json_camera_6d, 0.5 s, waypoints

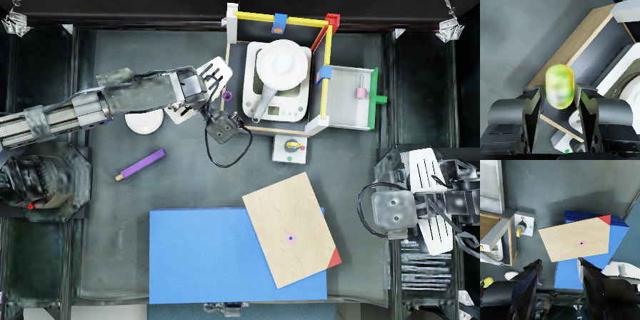R 247 71 553, -34 13 93, 14 99 -8, 45. L -66 -159 699, 19 -19 96, 75 -61 -27, 29. Camera 848, 2 -8 -100
{"right": {"position": [0.247, 0.071, 0.553], "rotation": [0.930, -0.105, 0.352, 0.143, 0.986, -0.083], "gripper": 0.045}, "left": {"position": [-0.066, -0.159, 0.699], "rotation": [-0.636, -0.771, -0.029, 0.747, -0.606, -0.273], "gripper": 0.029}}

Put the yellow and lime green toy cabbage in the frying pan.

{"right": {"position": [0.247, 0.071, 0.554], "rotation": [0.930, -0.105, 0.352, 0.143, 0.986, -0.084], "gripper": 0.045}, "left": {"position": [0.054, -0.188, 0.667], "rotation": [-0.850, -0.527, -0.006, 0.467, -0.748, -0.472], "gripper": 0.000}}
